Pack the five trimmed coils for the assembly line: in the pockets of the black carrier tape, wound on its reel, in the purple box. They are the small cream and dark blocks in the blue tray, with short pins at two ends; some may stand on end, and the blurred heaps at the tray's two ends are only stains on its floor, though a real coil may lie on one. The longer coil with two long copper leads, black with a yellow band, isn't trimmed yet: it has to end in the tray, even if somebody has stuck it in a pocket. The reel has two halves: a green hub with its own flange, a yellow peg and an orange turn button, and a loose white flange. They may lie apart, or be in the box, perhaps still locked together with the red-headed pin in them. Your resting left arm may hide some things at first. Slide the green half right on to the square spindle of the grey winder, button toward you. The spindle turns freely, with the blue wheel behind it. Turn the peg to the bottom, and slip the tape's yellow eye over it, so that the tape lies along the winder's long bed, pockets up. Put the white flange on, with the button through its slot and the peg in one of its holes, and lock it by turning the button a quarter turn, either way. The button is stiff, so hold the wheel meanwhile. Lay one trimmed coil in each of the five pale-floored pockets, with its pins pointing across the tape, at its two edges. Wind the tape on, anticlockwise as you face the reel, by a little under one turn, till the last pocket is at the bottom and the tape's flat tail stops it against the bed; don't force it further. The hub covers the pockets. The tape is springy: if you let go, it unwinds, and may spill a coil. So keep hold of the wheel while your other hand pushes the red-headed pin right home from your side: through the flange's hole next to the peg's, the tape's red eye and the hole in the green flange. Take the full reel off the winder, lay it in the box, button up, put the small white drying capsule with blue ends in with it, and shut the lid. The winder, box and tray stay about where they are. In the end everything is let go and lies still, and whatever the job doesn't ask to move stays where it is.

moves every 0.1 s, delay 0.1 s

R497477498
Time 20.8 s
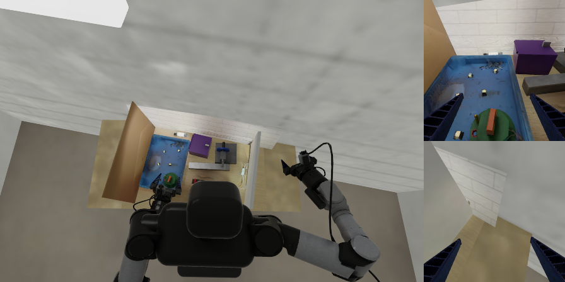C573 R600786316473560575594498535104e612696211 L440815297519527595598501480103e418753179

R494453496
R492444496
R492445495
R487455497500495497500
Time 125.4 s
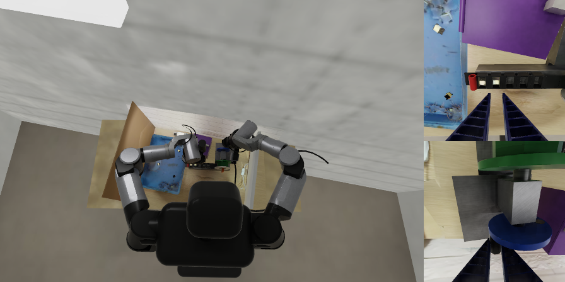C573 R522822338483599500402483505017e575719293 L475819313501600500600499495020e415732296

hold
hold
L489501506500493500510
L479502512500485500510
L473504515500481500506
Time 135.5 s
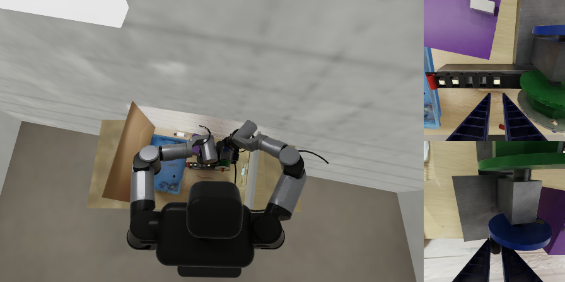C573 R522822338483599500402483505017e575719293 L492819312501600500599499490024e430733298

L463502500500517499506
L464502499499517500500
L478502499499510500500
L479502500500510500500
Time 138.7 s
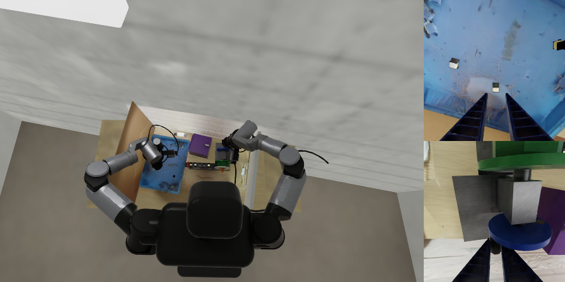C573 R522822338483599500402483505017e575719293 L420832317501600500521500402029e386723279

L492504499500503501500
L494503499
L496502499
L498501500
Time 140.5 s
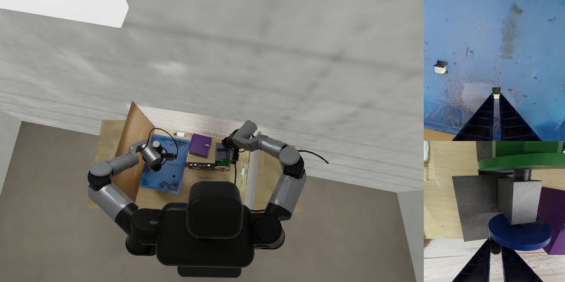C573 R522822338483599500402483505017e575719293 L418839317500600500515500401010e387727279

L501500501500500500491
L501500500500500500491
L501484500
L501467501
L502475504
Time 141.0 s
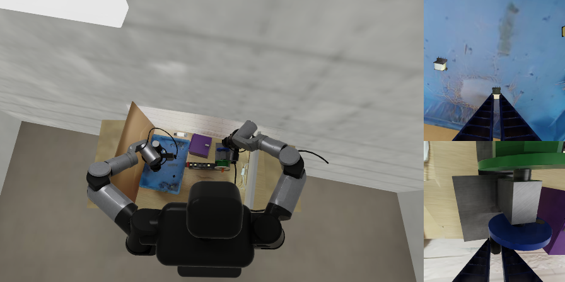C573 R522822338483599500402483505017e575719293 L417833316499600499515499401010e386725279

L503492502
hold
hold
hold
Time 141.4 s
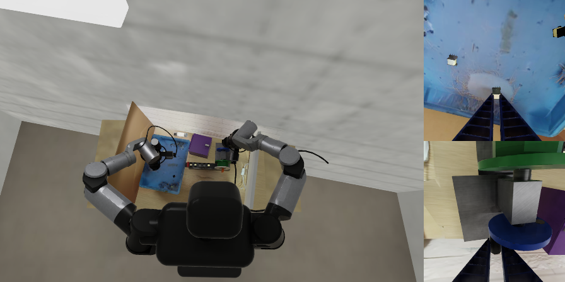C573 R522822338483599500402483505017e575719293 L418831317500600500515500401010e386722279

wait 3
L513496499500493500491
L525492498500485500491
L535489500500483498491
L534489500500483499491
L534489499500483499491
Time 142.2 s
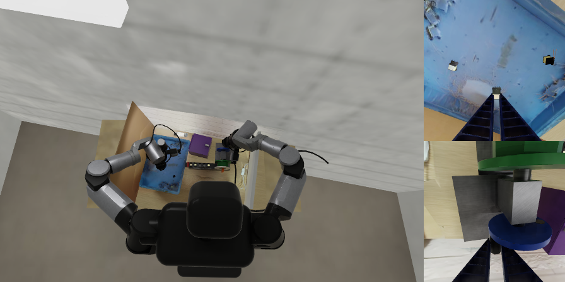C573 R522822338483599500402483505017e575719293 L429828315500600499540499408010e389723282

L535490499500483499491
L535490499500483500491
L536490499500483499491
L536490500500483499491
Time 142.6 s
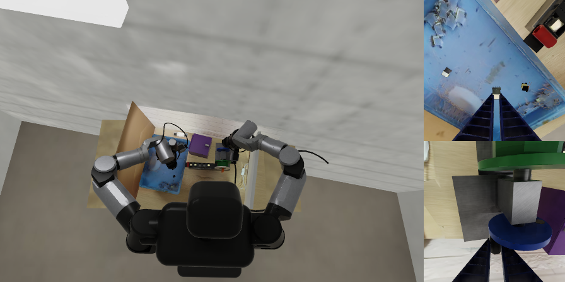C573 R522822338483599500402483505017e575719293 L442824314501600499563499422010e395725286

L535491500500483500491
L536492500500483500491
L535493501500482500491
L536494501500482500491
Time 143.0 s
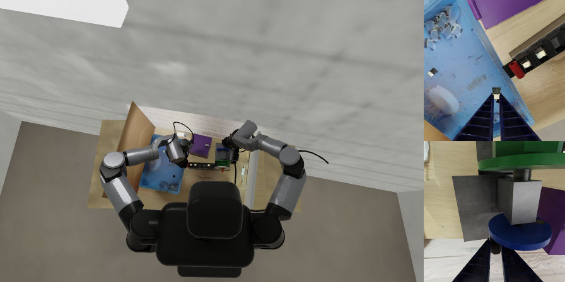C573 R522822338483599500402483505017e575719293 L456821313500600499582499442010e403727291

L536496501500482499491
L536498501500482499491
L536499501501482500491
L534501501501484500491
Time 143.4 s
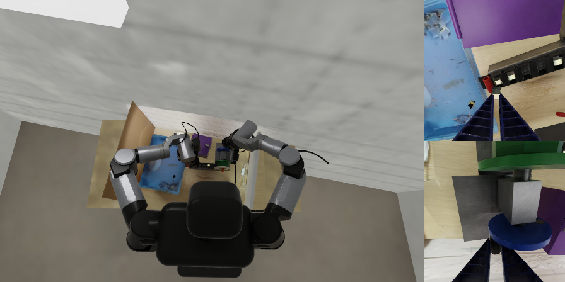C573 R522822338483599500402483505017e575719293 L471820313501600499594499467010e413730295

L529502500500487500491
L522502501500489501491
L513501501500494500491
L511501501501496500491
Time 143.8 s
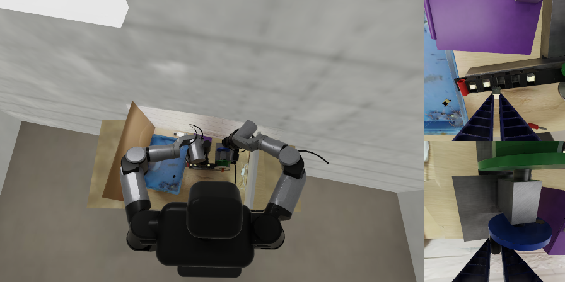C573 R522822338483599500402483505017e575719293 L480821312500600499598500481010e421733297

L512502501501494500491
L513502499500495500491
L509502501500496500491
L508502501500496500491
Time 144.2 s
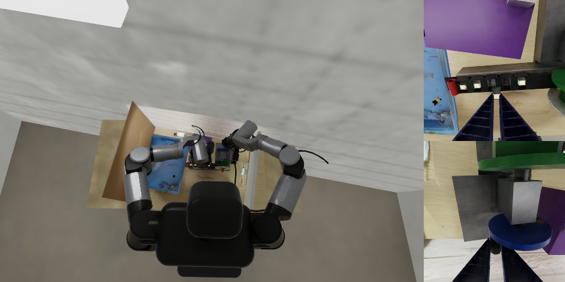C573 R522822338483599500402483505017e575719293 L484822312500600500599500488010e424734297

L507501501500496500491
L507501500
L508501501500497500491
L507501501500496500491
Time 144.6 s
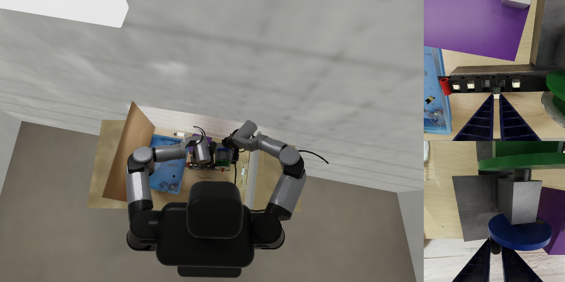C573 R522822338483599500402483505017e575719293 L486823312500600499600500493010e427735297

L504500501
L502499501
L502499501
L502499501
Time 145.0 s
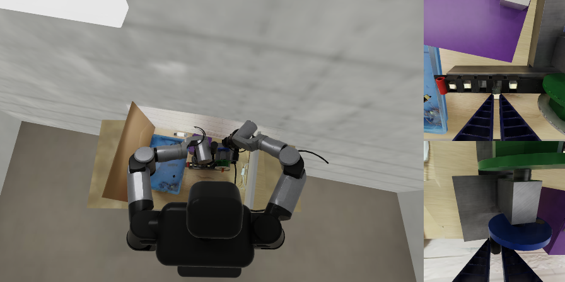C573 R522822338483599500402483505017e575719293 L487823312500600499600500495010e428735298

hold
hold
L501504500
L501508500501501500491
L500510499
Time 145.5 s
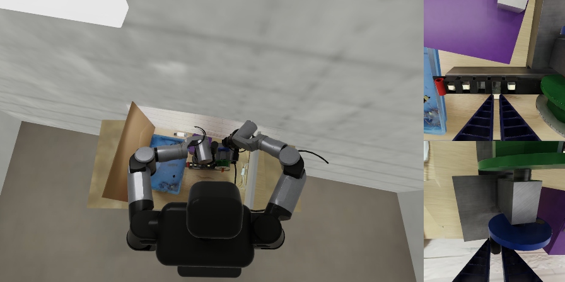C573 R522822338483599500402483505017e575719293 L488824313500600500600500495010e428736297

L499510498
L499506499500500500514
L499503499500500500511
L500501499500500500508
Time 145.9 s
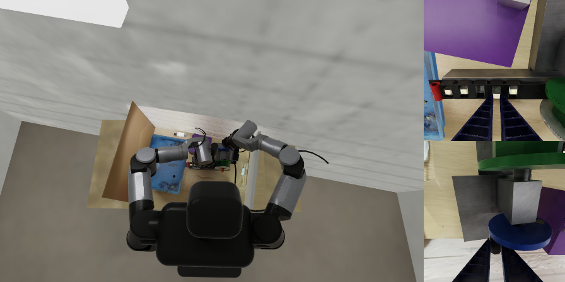C573 R522822338483599500402483505017e575719293 L487826312500600501600500494020e429737297

hold
hold
hold
L500486499
L500471499
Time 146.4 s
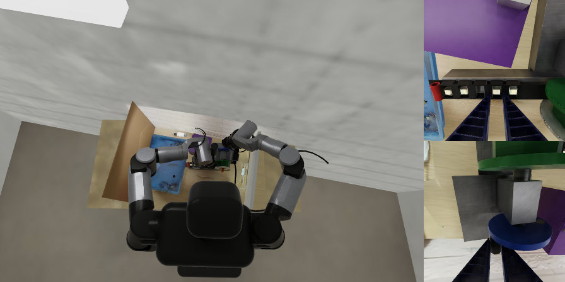C573 R522822338483599500402483505017e575719293 L487825311499600500600501495020e428736297

L501477502
L501492501
hold
hold
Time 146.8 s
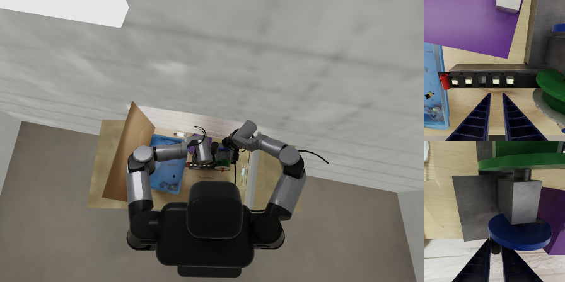C573 R522822338483599500402483505017e575719293 L488819312500600501600500494020e426733298

hold
L488501506500508500510
L477501510500517500510
L471503513500518500506
L472503511500518500500
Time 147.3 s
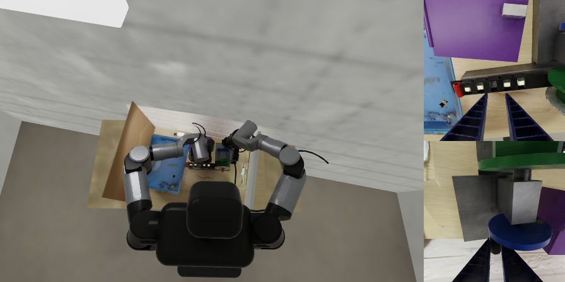C573 R522822338483599500402483505017e575719293 L480819316500600501597500475029e422732298

L471504512500518500500
L472505511500519500500
L472506512500518500500
L472506512500518500500
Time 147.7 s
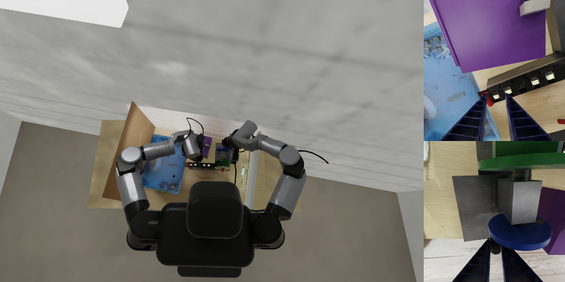C573 R522822338483599500402483505017e575719293 L469821321501600501585500448029e415730296

L472506512500518501500
L472507511500518501500
L472507510500518500500
L472508510499518500500
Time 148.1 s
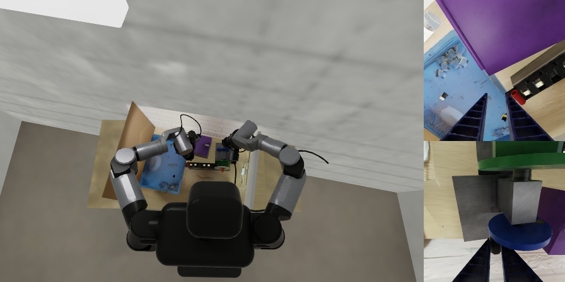C573 R522822338483599500402483505017e575719293 L458823326500600501567501426029e409729294

L472508509499518500500
L472508510500518500500
L472509509500518501500
L473509508500518501500
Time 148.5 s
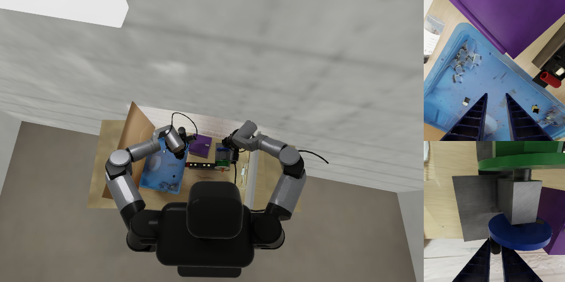C573 R522822338483599500402483505017e575719293 L447826330500600501543500410029e405728292

L472509508500518500500
L471509508500518500500
L473509507500516501500
L477508506500513501500
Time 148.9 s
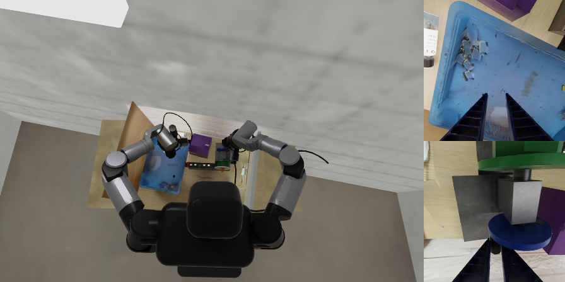C573 R522822338483599500402483505017e575719293 L436829333500600501517501401029e401728290

L482506505500510500500
L489504503500505500500
L491503502500504500500
L491504502499506500500
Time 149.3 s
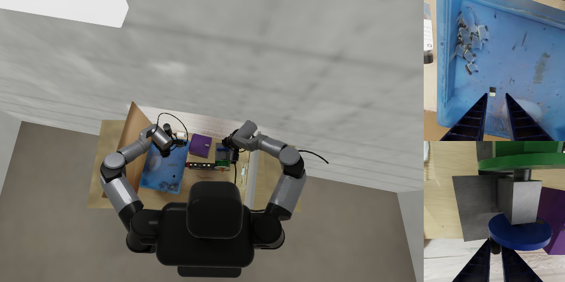C573 R522822338483599500402483505017e575719293 L431831335500600501506501400029e400729289

L490504502499506500500
L492503502500504500500
L494503502500503500500
L493503502500504500500
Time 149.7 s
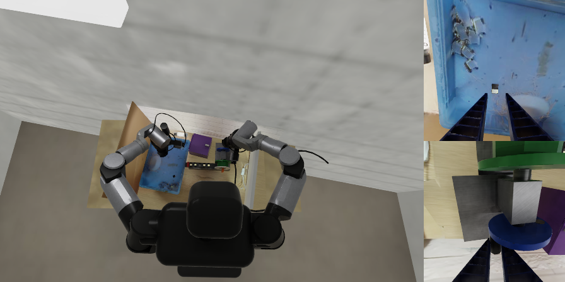C573 R522822338483599500402483505017e575719293 L428832336500600500498500400029e399729289

L494503502500504500500
L494502501500503500500
L495501501
L497501500
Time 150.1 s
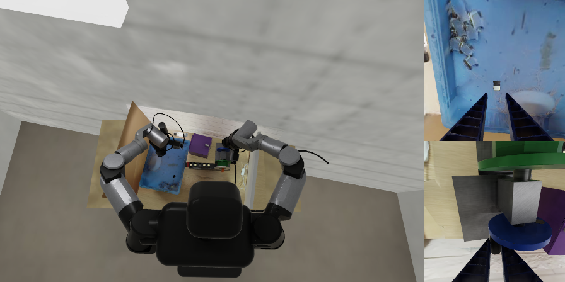C573 R522822338483599500402483505017e575719293 L426833337500600500494500400029e399729288

hold
hold
L499507500
L499514500
L500517499
